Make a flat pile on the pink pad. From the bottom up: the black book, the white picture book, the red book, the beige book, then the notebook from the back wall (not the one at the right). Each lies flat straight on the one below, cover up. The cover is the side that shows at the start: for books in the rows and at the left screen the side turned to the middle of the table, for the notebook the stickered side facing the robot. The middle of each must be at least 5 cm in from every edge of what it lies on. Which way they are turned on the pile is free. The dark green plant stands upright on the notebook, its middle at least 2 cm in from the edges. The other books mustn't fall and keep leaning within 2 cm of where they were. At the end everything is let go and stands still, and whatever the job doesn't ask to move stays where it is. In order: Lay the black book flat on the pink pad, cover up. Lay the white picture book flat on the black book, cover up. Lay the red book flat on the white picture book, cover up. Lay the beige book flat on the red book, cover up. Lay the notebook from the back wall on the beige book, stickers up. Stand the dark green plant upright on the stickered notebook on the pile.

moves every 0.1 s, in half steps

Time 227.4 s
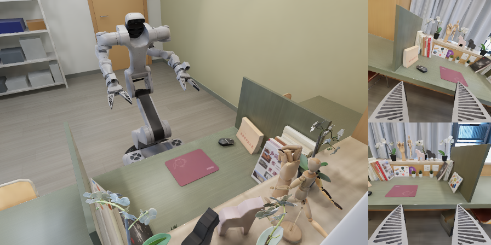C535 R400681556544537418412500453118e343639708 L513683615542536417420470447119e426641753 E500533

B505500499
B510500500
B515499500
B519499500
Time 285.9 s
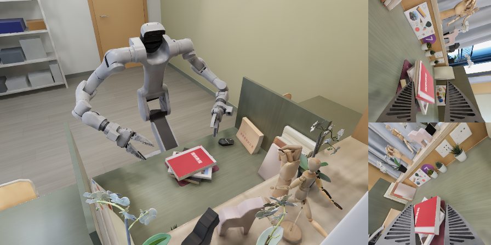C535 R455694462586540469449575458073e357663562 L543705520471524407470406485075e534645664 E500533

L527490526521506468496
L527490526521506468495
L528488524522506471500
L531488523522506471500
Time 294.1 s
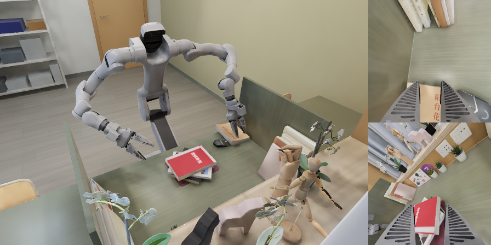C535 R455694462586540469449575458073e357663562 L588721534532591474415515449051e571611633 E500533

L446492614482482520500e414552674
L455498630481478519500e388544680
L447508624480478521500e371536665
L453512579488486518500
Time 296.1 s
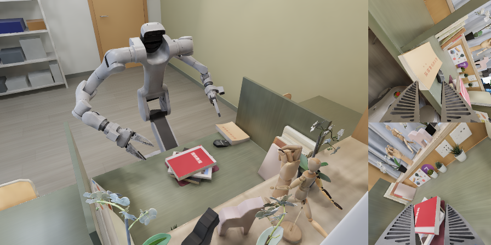C535 R455694462586540469449575458073e357663562 L561719591522544413472417451055e487620681 E500533

L501528528469480515500
L504530522469480515500
L507530517469482515500
L510532512469482515500
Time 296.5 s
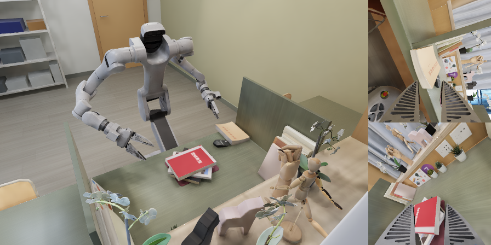C535 R455694462586540469449575458073e357663562 L560725596529528408488406468055e489631678 E500533

L511536506469482515500
L511534501473484513500
L510524498479488509500
L509518496485492508500
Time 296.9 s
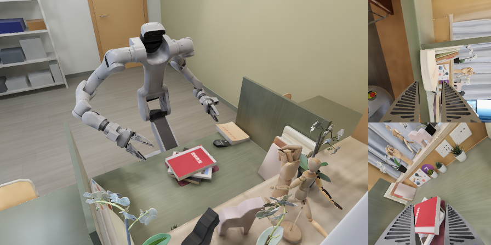C535 R455694462586540469449575458073e357663562 L561731597536516408498402483055e494642674 E500533

L507516495487494507500
L507514495488494505500
L507512495491494504500
L506510494492496502500
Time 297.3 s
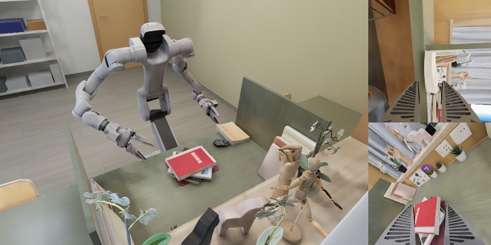C535 R455694462586540469449575458073e357663562 L562734597539511409502401489055e497647671 E500533

L506508494492496502500
L505510496494496503500
L503510495494496503500e523512492
L503504495e518506496
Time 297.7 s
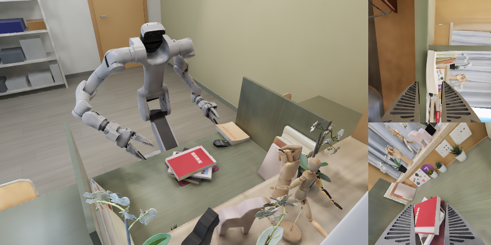C535 R455694462586540469449575458073e357663562 L561736596541508409506400494055e500650669 E500533

L507500499
L507496499
L507496499
L507496499
L507496499
L505498498
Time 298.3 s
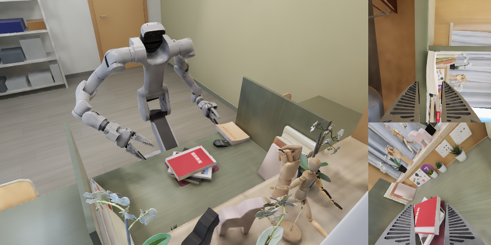C535 R455694462586540469449575458073e357663562 L562736596541508409505400494055e501650669 E500533

hold
hold
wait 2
L512500486500504500500
L523502469500508500500
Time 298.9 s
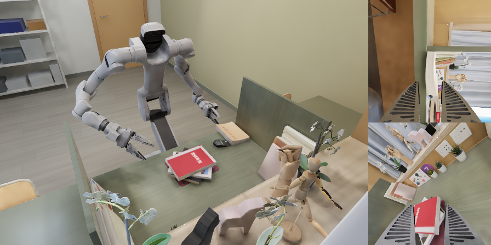C535 R455694462586540469449575458073e357663562 L564736594540507409504400494055e503651669 E500533

L531504460499510502500
L531504460501510503500
L528504461501510503500
L523502462500508500500
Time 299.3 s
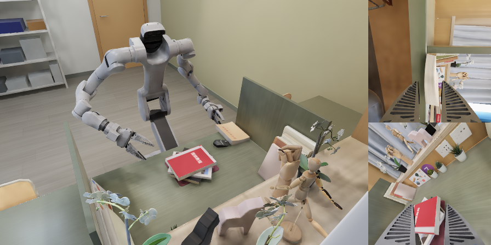C535 R455694462586540469449575458073e357663562 L570737587534508406505400494055e509652667 E500533

L516504466
L510506469
L507502470
L505502469
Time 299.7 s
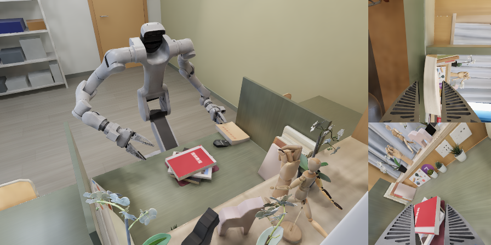C535 R455694462586540469449575458073e357663562 L573737581533508406504400493055e511654665 E500533

L501502480499502502460e508502498
L499500493499502502460e509498500
L498502499502500501464
L497502501500500500473
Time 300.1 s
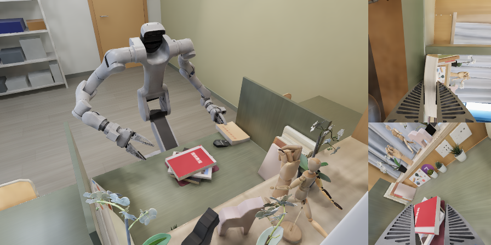C535 R455694462586540469449575458073e357663562 L573737580533508406505400494028e511654665 E500533

L495502502500500500473
L497502501500500500473
L493502510
L488502518
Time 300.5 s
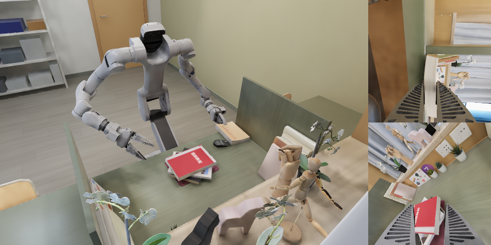C535 R455694462586540469449575458073e357663562 L573737581533507406505400494028e511654665 E500533

L485500524
L490500515
L491500513
L491500513
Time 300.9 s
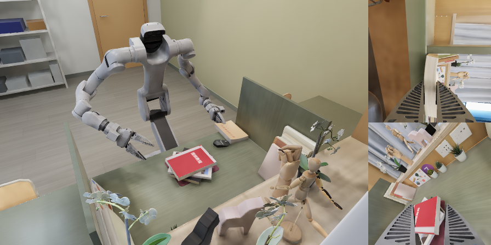C535 R455694462586540469449575458073e357663562 L571737584533508406505400494028e511653666 E500533

L491500513
L492500511
L492500511
L492500511
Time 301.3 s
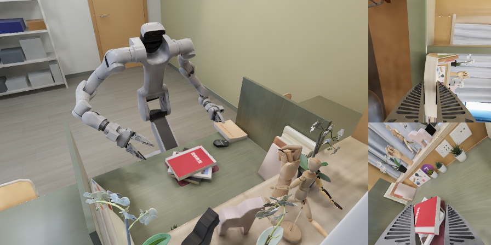C535 R455694462586540469449575458073e357663562 L570737586533508406505400494028e511653666 E500533

L493500510e511492506
L495500504e512494504
L500498504
L500498504499500502527
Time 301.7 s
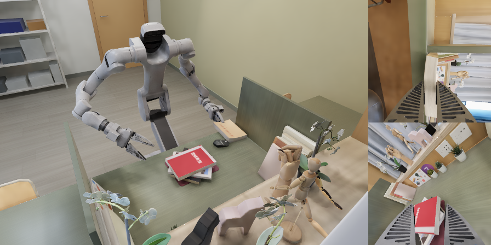C535 R455694462586540469449575458073e357663562 L570737586533508406505400494029e512652667 E500533

L499500502499500502527
L499498502499500502525
hold
hold
